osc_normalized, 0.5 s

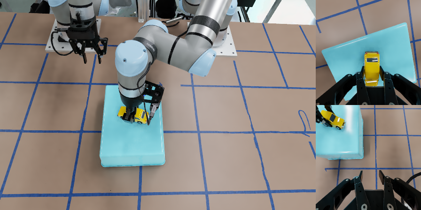R 312 -204 159, 30 0 -95, 0 -100 0, 54. L 536 -32 132, 0 0 -100, 96 -27 0, 48. Camera 876 6 801, -49 6 -87, 2 100 6

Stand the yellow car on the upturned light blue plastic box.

[0.000, 0.000, 0.000, 0.000, 0.000, 0.000, -0.23, -0.002, -0.002, 0.009, 0.000, 0.000, 0.000, -0.77]
